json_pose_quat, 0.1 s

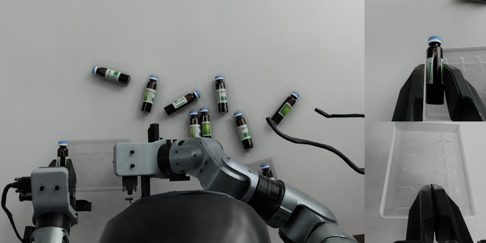R 179 116 21, 5 81 -59, 100 -5 1, 0. L 181 208 49, 82 3 -57, -7 -99 -15, 18. Camera 118 11 723, 18 -1 -98, -8 -100 0
{"right": {"position": [0.179, 0.116, 0.021], "rotation": [0.308, -0.644, -0.617, -0.333], "gripper": 0.000}, "left": {"position": [0.181, 0.208, 0.049], "rotation": [0.050, -0.884, 0.063, -0.461], "gripper": 0.018}}

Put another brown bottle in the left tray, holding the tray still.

{"right": {"position": [0.177, 0.112, 0.012], "rotation": [0.303, -0.654, -0.615, -0.320]}, "left": {"position": [0.176, 0.207, 0.049], "rotation": [0.051, -0.883, 0.053, -0.463], "gripper": 0.003}}
